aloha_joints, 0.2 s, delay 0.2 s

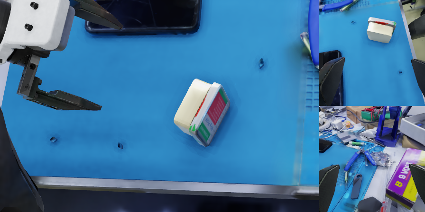R joints -9 -21 -58 -36 6 54 80, 241 -268 166, 87 41 -27, 42 -91 -4, 82. L joints -53 54 -22 -17 -13 40 -83, 260 67 120, -3 -69 -72, -99 13 -8, 82. Camera 7 -202 708, 32 31 -90, 14 -95 -27
[-0.923, 0.949, -0.383, -0.289, -0.228, 0.694, -1.440, 1.00, -0.154, -0.369, -1.015, -0.623, 0.109, 0.936, 1.405, 1.00]

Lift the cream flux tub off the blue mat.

[-1.235, 0.747, -0.760, 0.032, -0.169, 0.559, -1.506, 1.00, -0.154, -0.369, -1.015, -0.623, 0.109, 0.936, 1.405, 1.00]
